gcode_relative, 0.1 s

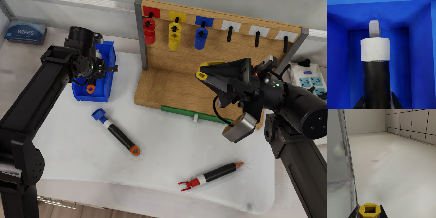R 386 -19 397, -5 96 29, 7 -29 95, 19. L 543 303 51, 44 6 -90, 13 -99 0, 25. Camera 120 1 817, 40 8 -91, 19 -98 0

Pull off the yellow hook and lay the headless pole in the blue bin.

T1 G91 G1 X0.0 Y0.0 Z0.0 A0.0 B0.0 C0.0 S0.0
T2 G91 G1 X0.9 Y0.0 Z1.1 A0.0 B0.0 C0.0 S39.0
